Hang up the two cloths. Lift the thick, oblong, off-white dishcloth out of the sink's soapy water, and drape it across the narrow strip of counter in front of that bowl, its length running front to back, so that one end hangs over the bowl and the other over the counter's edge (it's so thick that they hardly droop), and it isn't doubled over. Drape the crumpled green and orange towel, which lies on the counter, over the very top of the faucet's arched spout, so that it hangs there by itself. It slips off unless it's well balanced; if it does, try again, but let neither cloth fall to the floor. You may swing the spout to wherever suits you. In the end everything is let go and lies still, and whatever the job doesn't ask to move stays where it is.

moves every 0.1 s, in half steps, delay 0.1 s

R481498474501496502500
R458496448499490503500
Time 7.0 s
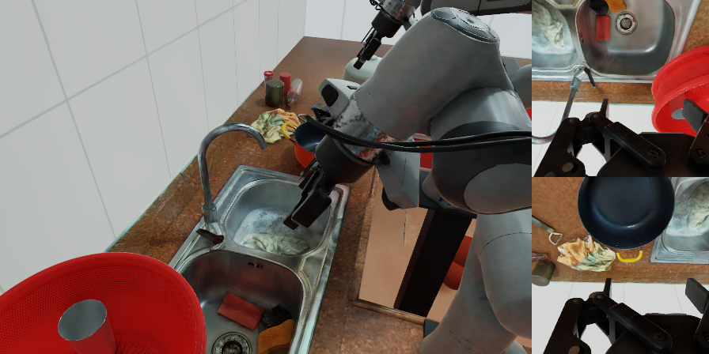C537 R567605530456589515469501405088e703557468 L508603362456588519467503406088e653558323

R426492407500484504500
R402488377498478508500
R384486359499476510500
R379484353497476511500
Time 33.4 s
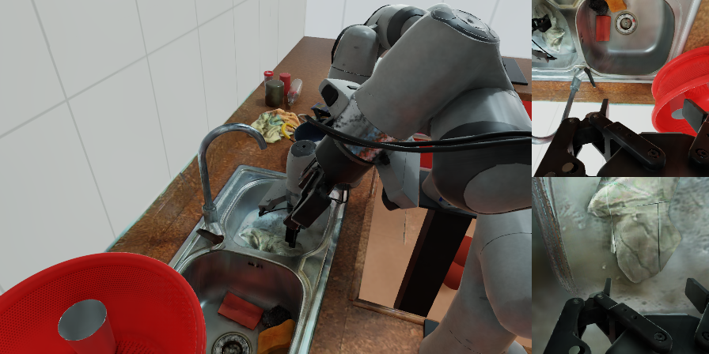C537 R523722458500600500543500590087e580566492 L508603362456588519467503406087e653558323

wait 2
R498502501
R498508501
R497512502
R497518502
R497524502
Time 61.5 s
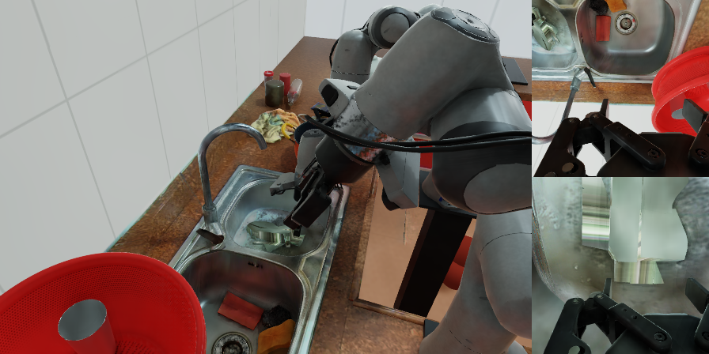C537 R526728472491597478536524590088e581570511 L508603362456588519467503406087e653558323

R486540496
R488540495
R488540495
R488540495
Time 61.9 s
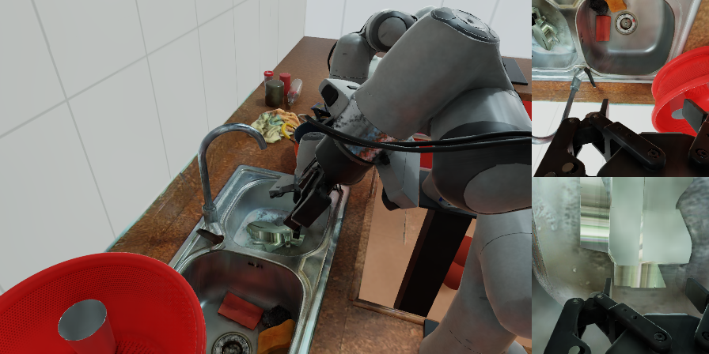C537 R526730471491597478536524590088e579572510 L508603362456588519467503406087e653558323

R488542495
R488540495
R488540495
R488542495
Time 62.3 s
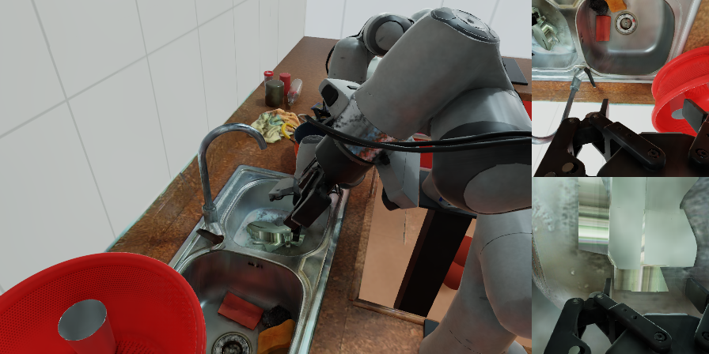C537 R526733470491597478536524590088e578574509 L508603362456588519467503406087e653558323

R489540497
R489542497
R491542496
R491540496
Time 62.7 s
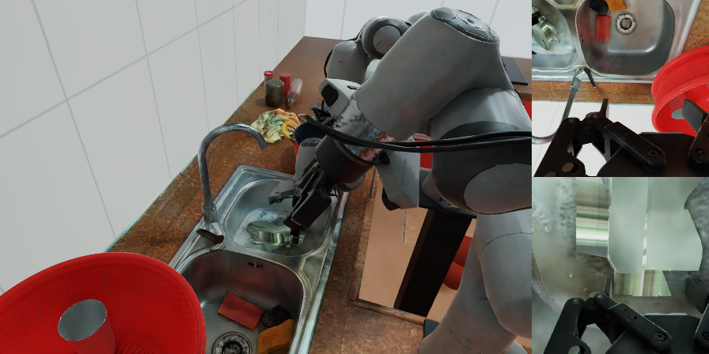C537 R525735470491597478536524590088e576577509 L508603362456588519467503406087e653558323

R491536496
R492530498
R491528501
R491524501
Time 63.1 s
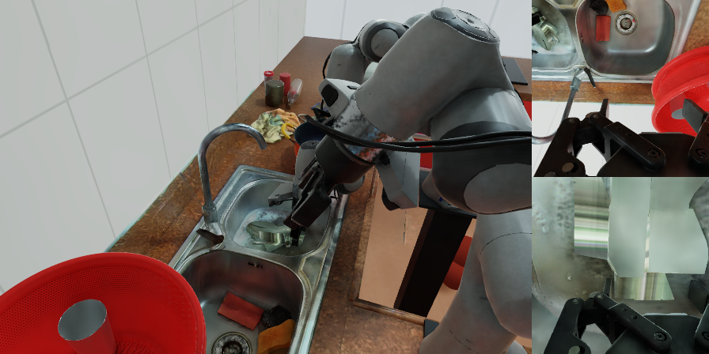C537 R525737469491597478536524590088e575578508 L508603362456588519467503406087e653558323

R492524502
R495522499
R496518498
R499510498
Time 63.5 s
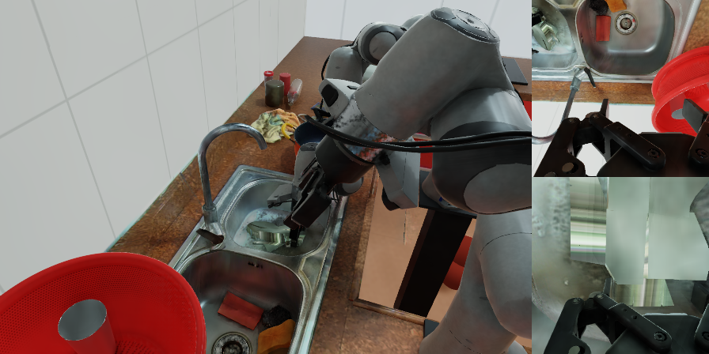C537 R524739470491597478536524590088e575580508 L508603362456588519467503406087e653558323

hold
hold
R499494503
R501494502
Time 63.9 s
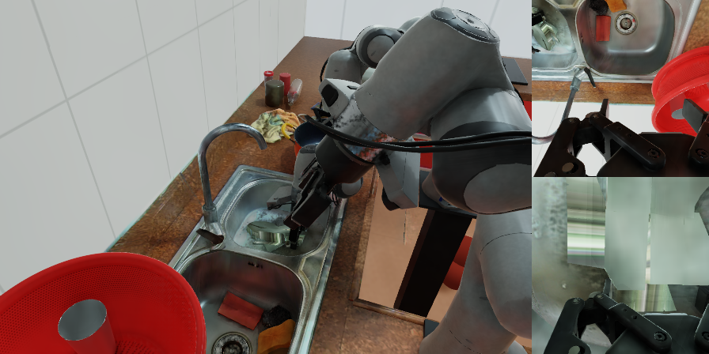C537 R524740469490597478536524590088e574582508 L508603362456588519467503406087e653558323

R501494502
R501494502
R501494502
R501494502
R501494502
R503494501
R503496501
R503496501
R504496500
R506498499
R506498499
R506500499
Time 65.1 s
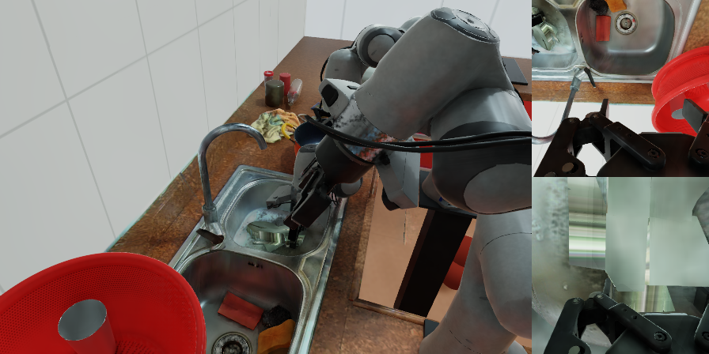C537 R524740470490597478537524590088e574581508 L508603362456588519467503406087e653558323

hold
R502500499499498498460
R500500500499498498460
R500500500499498498460
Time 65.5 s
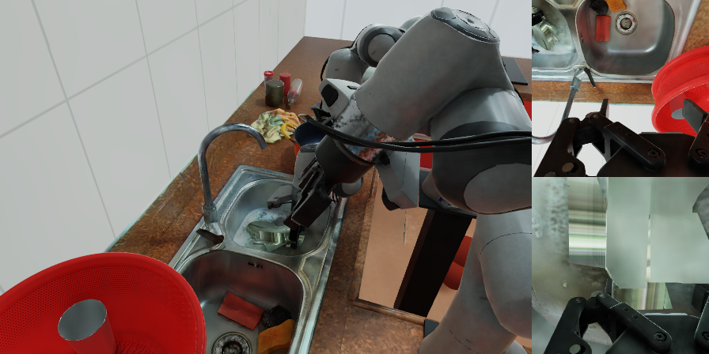C537 R524740469490597478537524590079e574581508 L508603362456588519467503406087e653558323

R499502503500498500460
R500504504499500498460
R502508503499500498460
R504508502499500498460
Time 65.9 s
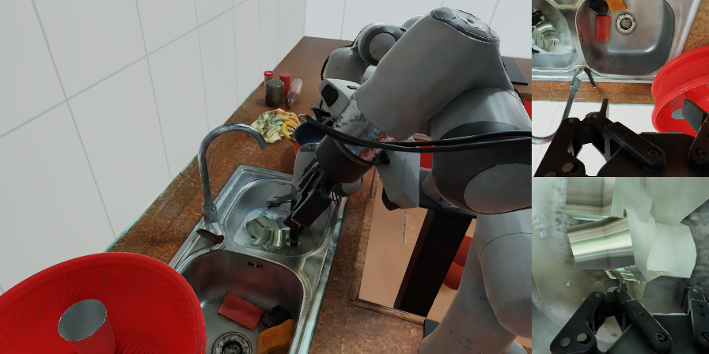C537 R524739469490597478536524590056e574580508 L508603362456588518467503406087e653558323

R504508502500498500460
R501508502500498500460
R503508501
R501508502
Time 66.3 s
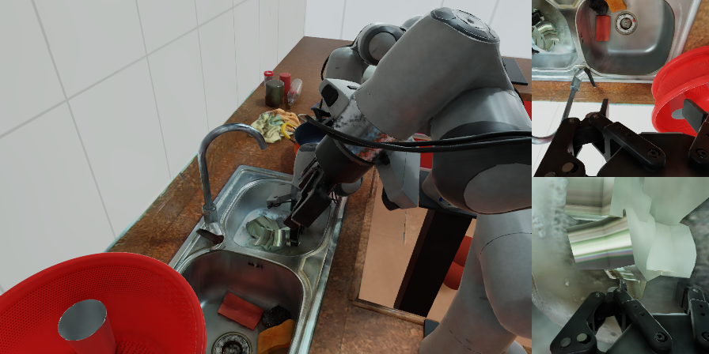C537 R524739469491597478536524590056e575580508 L508603362456588518467503406087e653558323

R501508502
R500508500
R500508500
R500508500
R500508500
R500508500
R500508500
R500508500
R500508500
R500508500
R499490503
R499474503
R498458504
R499444505
R498428504
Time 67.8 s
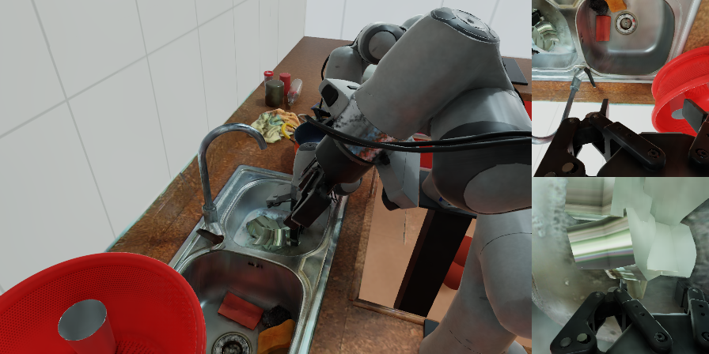C537 R524738470492597477536524590055e575580509 L508603362456588519467503406087e653558323

R497416502505500501490
R496398498513500499490
R497382495520500495490
R498370489527502494490
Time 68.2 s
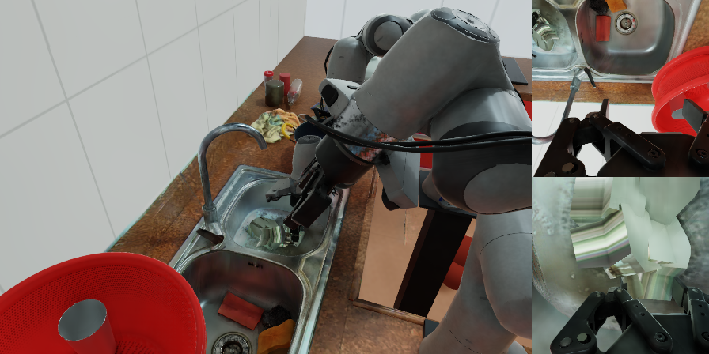C537 R524731471494597479536522591055e579574510 L508603362456588519467503406087e653558323

R498362485531504494490
R500360484531504494490
R503360485534504494490e583392420
R506360490525506499490
